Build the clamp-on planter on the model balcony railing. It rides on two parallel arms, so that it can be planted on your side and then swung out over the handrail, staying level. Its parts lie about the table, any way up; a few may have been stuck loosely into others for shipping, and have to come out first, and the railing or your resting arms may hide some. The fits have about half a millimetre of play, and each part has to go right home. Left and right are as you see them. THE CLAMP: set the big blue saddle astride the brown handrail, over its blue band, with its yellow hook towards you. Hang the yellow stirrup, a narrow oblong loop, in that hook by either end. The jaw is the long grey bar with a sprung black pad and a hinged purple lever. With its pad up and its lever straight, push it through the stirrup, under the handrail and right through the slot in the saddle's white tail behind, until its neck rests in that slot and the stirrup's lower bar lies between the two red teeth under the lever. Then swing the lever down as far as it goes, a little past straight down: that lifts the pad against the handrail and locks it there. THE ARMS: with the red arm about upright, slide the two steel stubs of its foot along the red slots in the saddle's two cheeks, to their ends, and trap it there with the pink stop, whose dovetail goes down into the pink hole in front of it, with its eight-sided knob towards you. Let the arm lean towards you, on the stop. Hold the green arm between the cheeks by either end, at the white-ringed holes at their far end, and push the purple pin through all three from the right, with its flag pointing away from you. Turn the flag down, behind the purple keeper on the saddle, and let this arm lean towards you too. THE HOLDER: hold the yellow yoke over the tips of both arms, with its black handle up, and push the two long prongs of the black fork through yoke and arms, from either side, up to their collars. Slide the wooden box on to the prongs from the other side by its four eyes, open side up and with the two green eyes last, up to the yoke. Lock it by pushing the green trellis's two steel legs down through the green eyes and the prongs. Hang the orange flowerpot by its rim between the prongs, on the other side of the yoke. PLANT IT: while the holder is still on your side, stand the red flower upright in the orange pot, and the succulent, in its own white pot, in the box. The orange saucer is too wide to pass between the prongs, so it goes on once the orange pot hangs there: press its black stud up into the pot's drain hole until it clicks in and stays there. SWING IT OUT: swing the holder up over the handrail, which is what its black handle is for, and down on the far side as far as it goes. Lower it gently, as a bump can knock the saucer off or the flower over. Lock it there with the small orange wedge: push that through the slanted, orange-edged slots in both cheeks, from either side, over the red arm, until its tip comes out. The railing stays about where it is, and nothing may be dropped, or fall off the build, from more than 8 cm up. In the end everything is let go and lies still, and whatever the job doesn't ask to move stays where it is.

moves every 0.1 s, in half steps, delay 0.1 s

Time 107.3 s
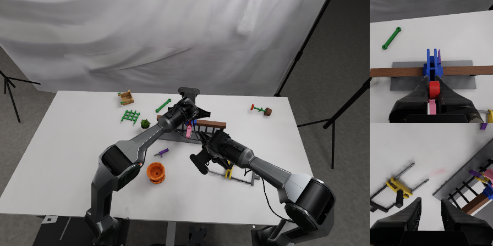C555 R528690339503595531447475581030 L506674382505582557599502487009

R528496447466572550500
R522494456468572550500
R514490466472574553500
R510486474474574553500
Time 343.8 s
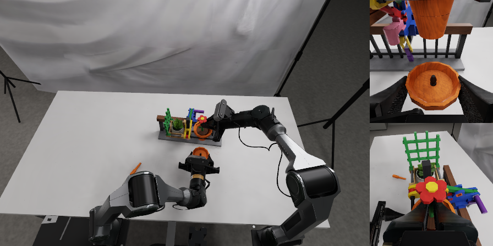C555 R514670363420554525530500596009 L517705348511536593599499489070

R500504500
hold
hold
hold
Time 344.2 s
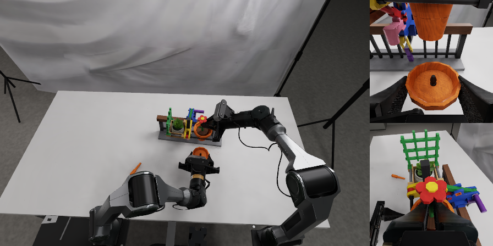C555 R514671363420555526530500595009 L517705348511536593599499489070

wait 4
L500496516504500501490
L502494535506500499490
L503490550509500498490
L501488558511500498490
L501490541508500500490
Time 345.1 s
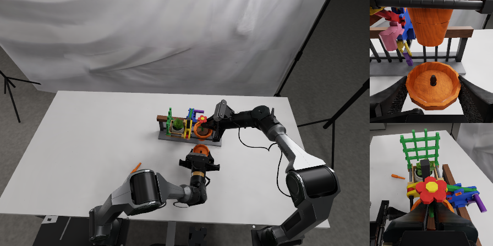C555 R514671363420555526530500595009 L517705352511533594599500488070

L502490535506500499490
L503490533
L505490534
L502494527
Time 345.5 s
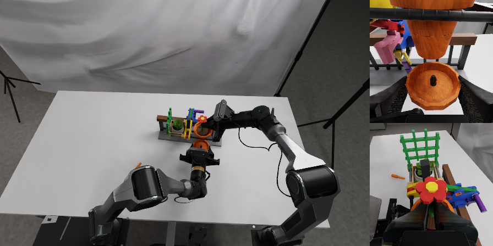C555 R514671363420555526530500595009 L518704358511531595599499489070

L503496523502500500490
L503496521
L503494521504502501490
L501494523
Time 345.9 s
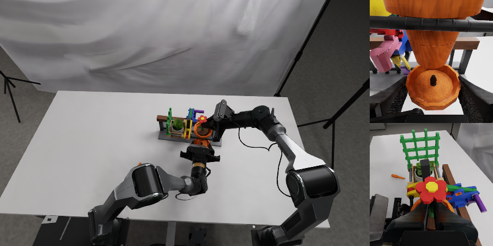C555 R514671363420555526530500595009 L518703361511530595599499489070

L501494523
L501494521
L501496515
L502498511
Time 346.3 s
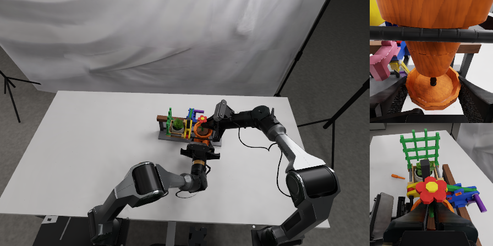C555 R514671363420555526530500595009 L519703363511529595599499488070

L500498508
L501498506
L499498506
L499498506
L499498506
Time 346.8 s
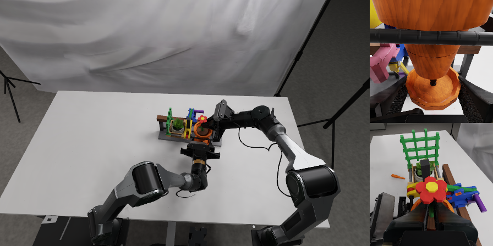C555 R514671363420555526530500595009 L519703364511529595599499488070

hold
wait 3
L500494500
L498488502
L498488502
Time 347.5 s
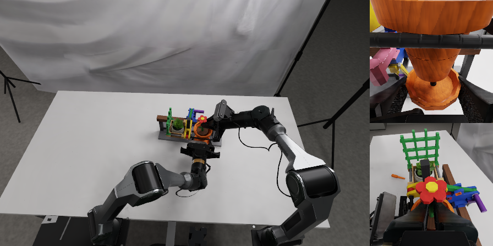C555 R514671363420555526530500595009 L519702365512529595599500488070

L498486502
L498482502
L498480500
L498478500
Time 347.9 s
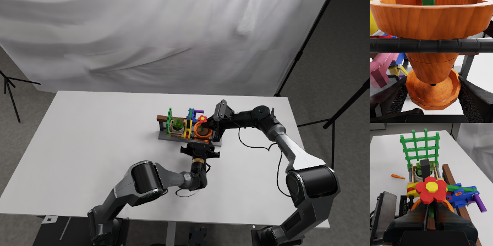C555 R514671363420555526530500595009 L519702365512529595599501487070

L498478500
L496480499
L496480499
L496480499
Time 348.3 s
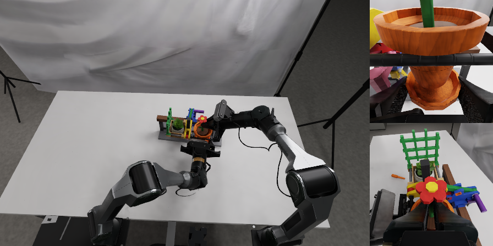C555 R514671363420555526530500595009 L519700365512529595599501487070

L496480499
L496480499
L498480500
L498480498
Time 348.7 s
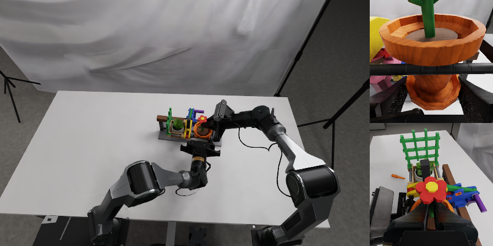C555 R514671363420555526530500595009 L519698365512529595599501487070

L498478498
L498478498
L498478498
L498478498
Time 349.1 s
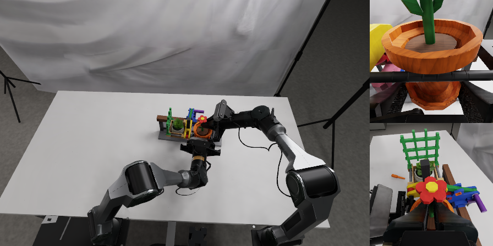C555 R514671363420555526530500595009 L519696365512529595599502487070

L498476498
L498478500
L498478500
L500480500501498494490
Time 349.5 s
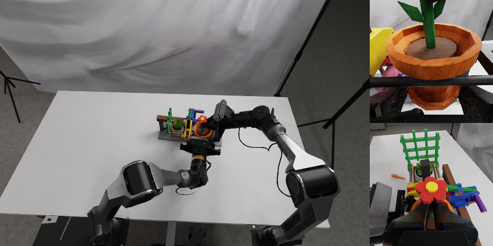C555 R514671363420555526530500595009 L518696365512530595599502487070

L500480500501498494490
L500480500501498494490
L500480500503498495490
L500480500503498495490
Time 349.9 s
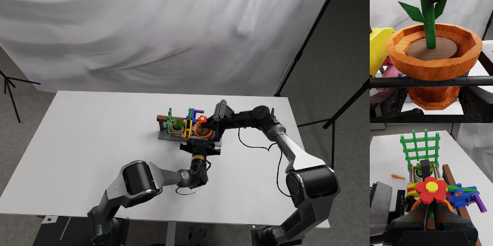C555 R514671363420554526530500595009 L518695365511530595599501488070

L500482500
L500484500
L500486500
R500504500 L500488500
